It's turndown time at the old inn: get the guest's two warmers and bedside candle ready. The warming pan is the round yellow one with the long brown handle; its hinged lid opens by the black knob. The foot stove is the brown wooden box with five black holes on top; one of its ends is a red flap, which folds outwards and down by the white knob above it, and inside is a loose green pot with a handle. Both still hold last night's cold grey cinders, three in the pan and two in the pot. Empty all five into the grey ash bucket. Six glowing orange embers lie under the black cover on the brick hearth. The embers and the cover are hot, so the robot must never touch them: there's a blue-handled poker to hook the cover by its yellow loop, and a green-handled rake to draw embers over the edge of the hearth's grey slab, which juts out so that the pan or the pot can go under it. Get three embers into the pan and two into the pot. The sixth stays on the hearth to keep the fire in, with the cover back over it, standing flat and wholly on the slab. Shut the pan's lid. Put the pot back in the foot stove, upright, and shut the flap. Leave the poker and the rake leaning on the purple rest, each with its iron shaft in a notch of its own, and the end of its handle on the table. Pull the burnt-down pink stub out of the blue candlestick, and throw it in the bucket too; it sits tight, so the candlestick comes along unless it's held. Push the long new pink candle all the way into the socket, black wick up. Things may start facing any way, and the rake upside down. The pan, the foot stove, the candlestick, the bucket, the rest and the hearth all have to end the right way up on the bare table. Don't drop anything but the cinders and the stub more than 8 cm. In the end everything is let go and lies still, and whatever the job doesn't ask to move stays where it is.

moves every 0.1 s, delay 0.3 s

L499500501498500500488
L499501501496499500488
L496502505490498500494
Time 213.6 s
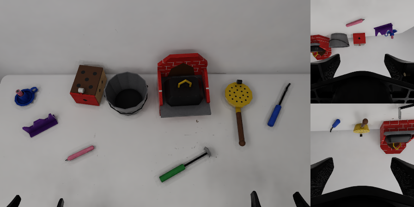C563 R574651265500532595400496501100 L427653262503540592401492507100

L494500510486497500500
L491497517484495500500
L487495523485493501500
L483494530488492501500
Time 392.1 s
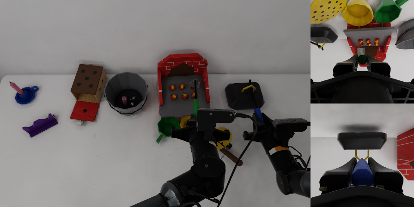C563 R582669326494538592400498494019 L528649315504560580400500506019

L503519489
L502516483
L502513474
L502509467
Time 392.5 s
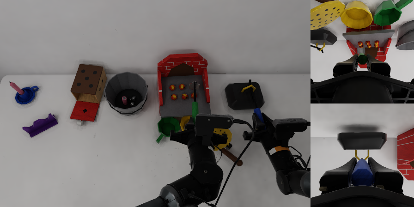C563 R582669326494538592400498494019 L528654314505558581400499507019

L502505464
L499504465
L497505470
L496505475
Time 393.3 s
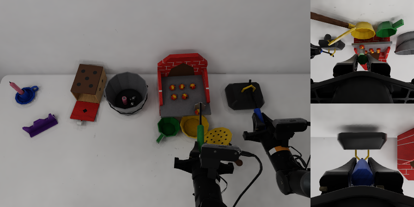C563 R582669326494538592400498494019 L530656296508558581400500510019

L494487494498499502490
L495490496498499502490
L497496498
L497500498
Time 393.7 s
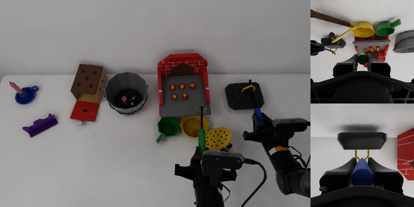C563 R582669326494538592400498494019 L530651293507558581400500509019

L497502499
L498503499
L498503499
L497503499
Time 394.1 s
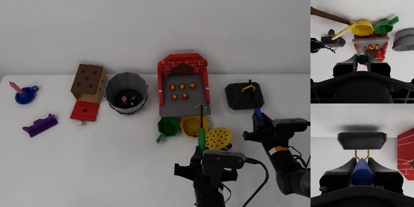C563 R582669326494538592400498494019 L530649292507558581400499509019

L498503499
L499502499
hold
hold
hold
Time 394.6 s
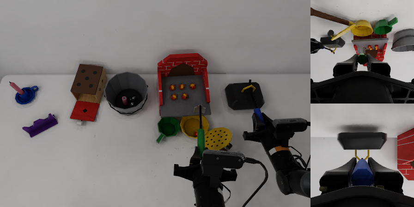C563 R582669326494538592400498494019 L529650292506559580400499509019

hold
L499501503
L498501507500499501490
L495501519500498501490
L492502530500496501490
L488505540500495501490
L487506544500495500490
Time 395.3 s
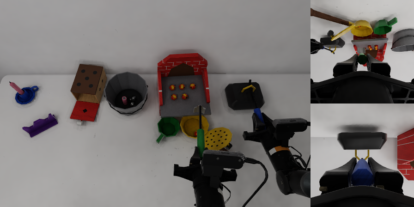C563 R582669326494538592400498494019 L529649292506559580400498509019

L489506541500496500490
L491506538500497499490
L495510528
L497514520499499499490
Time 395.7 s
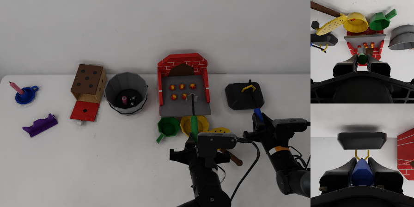C563 R582669326494538592400498494019 L525650305500559581400497502019

L501517511
L503518505
L504514497
L503510492
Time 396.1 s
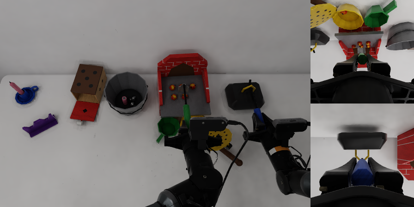C563 R582669326494538592400498494019 L522653312497559581400496499019

L504508481
L505506471
L505503466
L504501464
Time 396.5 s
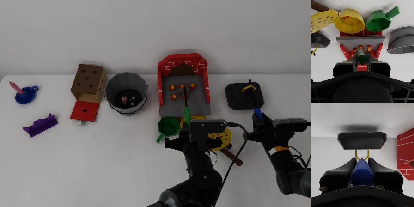C563 R582669326494538592400498494019 L523657310498560580400498499018

L502501469
L500500474
L498498480
L498495483
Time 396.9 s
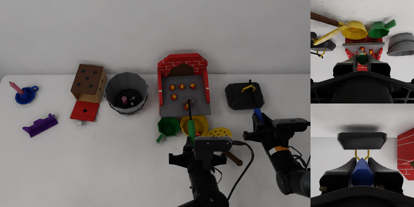C563 R582669326494538592400498494019 L526657299499560580400498500018

L497487488
L497481491
L496482495
L497484497
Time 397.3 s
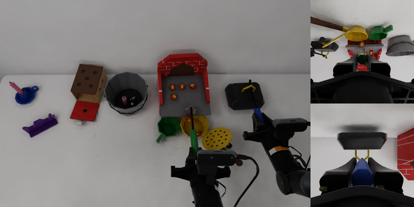C563 R582669326494538592400498494019 L526655293499559581400498501018

L498490499
L499495500
L500497500
L500498500
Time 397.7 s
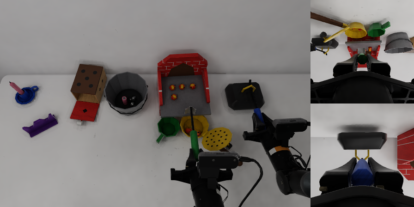C563 R582669326494538592400498494019 L526651291498559581400497500018

L500498500
hold
hold
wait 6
L500500504
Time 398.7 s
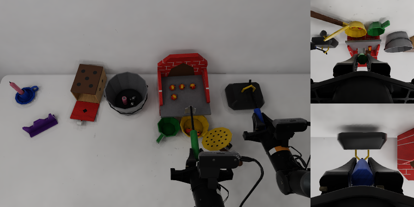C563 R582669326494538592400498494019 L526650291498559581400498500018

L500500508
L500500521500502500490
L500502532500504500490
L500504543500505500490
L502505547500505500490
L503506548500506501490
L504506547500506501490
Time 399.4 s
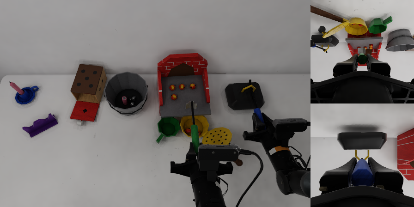C563 R582669326494538592400498494019 L525649298501559581400499502018

L504506545500506501490
L503506543500506501490
L504510534500506500490
L503513527500505500490
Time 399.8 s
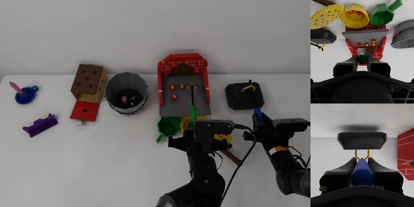C563 R582669326494538592400498494019 L525649313503559581400498506018

L503519517499503500490
L504522509
L505520501
L504515496
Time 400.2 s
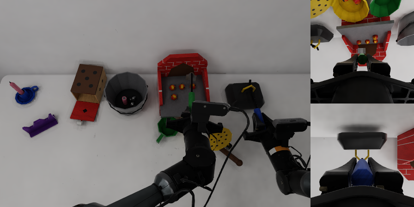C563 R582669326494538592400498494019 L525652323506559581400497509018

L504511487
L505510478
L507506468
L507503462
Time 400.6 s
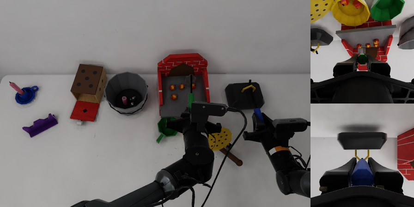C563 R582669326494538592400498494019 L525656322505559580400497509018

L505502460
L502503461
L501503466
L500503470
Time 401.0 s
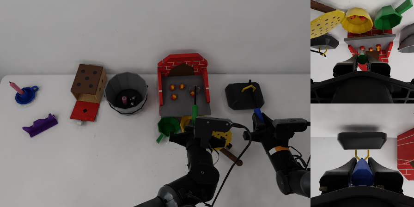C563 R582669326494538592400498494019 L528656311508560580401498512018

L499503475500500500490
L498503478
L498502481
L498500482
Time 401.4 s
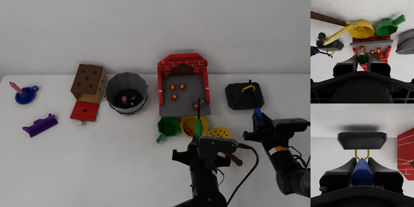C563 R582669326494538592400498494019 L529656300508560580401498512018

L498491486
L497484490
L497484495
L497487497
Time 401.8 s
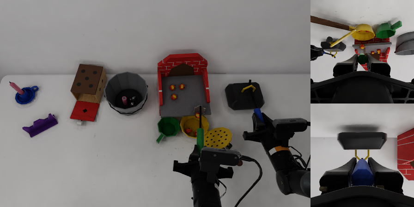C563 R582669326494538592400498494019 L530655294509559580401499512018

L499493499
L499497499
hold
hold
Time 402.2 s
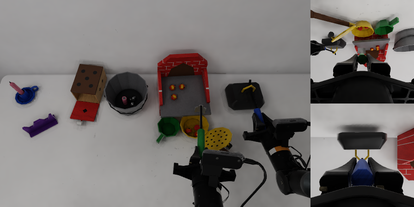C563 R582669326494538592400498494019 L529650292508559580401498512018

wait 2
L498500503
L496500506499500500490
L488499516497500501490
L481498525496500501490
L475499533495500501490
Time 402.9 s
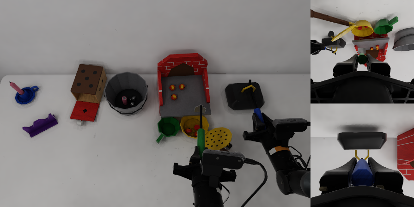C563 R582669326494538592400498494019 L529649292508559580401498512018

L472500535495501502490
L472502534495501502490
L472503533495502501490
L474504531496502500490
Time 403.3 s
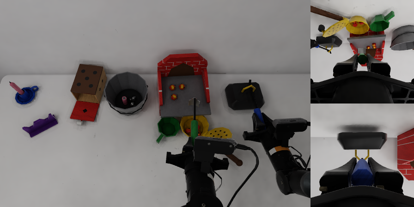C563 R582669326494538592400498494019 L522647301506562578401498510018

L476504528496502500490
L483509521497502500490
L489514514
L495518506
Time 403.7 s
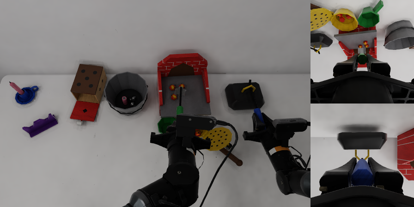C563 R582669326494538592400498494019 L513647312506566575401497510018

L499521501
L500518495
L499515491
L498512480
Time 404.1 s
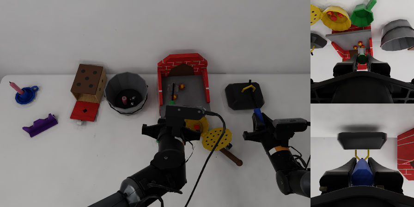C563 R582669326494538592400498494019 L510649315506567574401497511018

L499508471
L498504465
L497503464
L495503469
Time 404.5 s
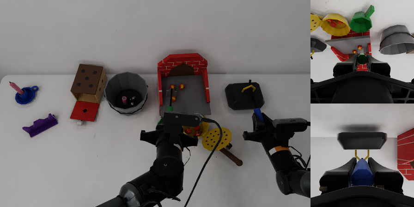C563 R582669326494538592400498494019 L508653309506568574401497511018

L494504473
L494501479
L494499482
L495491487
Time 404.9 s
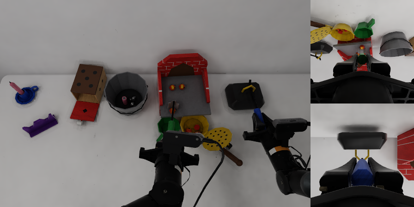C563 R582669326494538592400498494019 L508653298508567574401498513018

L495485490
L495486494
L497488496
L499493498
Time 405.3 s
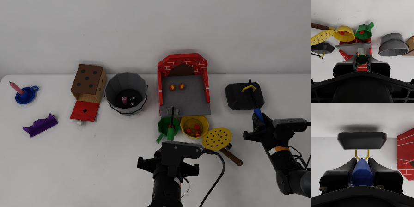C563 R582669326494538592400498494019 L508649294508567574401499512018

L500497499
hold
hold
hold
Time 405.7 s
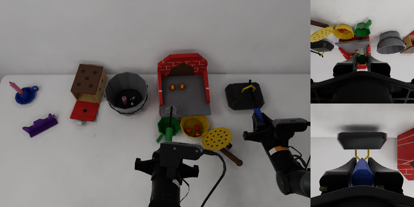C563 R582669326494538592400498494019 L507646293507567574401497512018

L501501504
L502501508
L502501521
L503503532
L503506541499499500490
L505507544
